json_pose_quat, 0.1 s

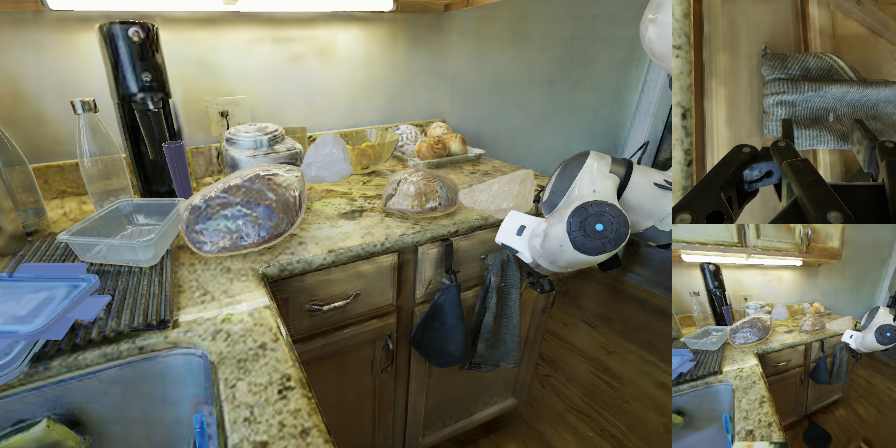R 496 -1 -84, 52 -58 -62, -65 20 -74, 46. Camera 154 696 334, 76 -49 -42, -56 -83 -4
{"arm": {"position": [0.496, -0.001, -0.084], "rotation": [0.081, -0.467, 0.769, -0.429], "gripper": 0.046}}

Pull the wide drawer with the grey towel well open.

{"arm": {"position": [0.522, -0.024, -0.096], "rotation": [0.084, -0.478, 0.751, -0.448]}}
